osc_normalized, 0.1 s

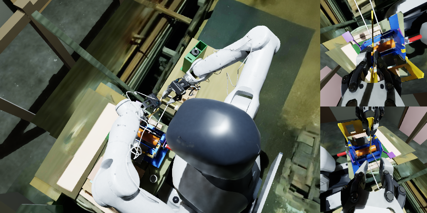R 313 -216 268, 37 88 -30, 92 -39 1, 33. L 355 -78 270, -9 -24 -97, -93 37 -1, 3. Camera 150 125 1337, 15 -27 -95, -87 -50 0

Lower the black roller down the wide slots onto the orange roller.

[0.088, -0.141, -0.051, -0.153, 0.043, -0.119, 0.44, 0.004, 0.009, -0.046, -0.051, -0.069, -0.131, 1.00]
